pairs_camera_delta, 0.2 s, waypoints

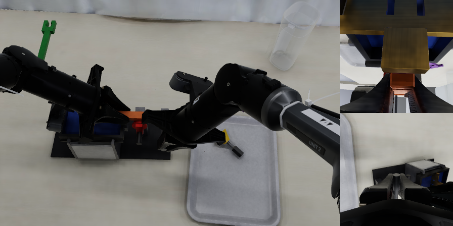R -7 58 674, -50 45 74, -87 -27 -42, 11. L -98 4 712, 74 35 57, 3 -86 50, 16. Camera 743, 0 -50 -86

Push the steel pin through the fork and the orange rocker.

R: position x=+0 y=-5 z=+3 rotation rx=+0.9 ry=+0.1 rz=+0.8 grip=-11 | L: position x=+2 y=+2 z=-1 rotation rx=-0.2 ry=+0.4 rz=+0.4 grip=-16
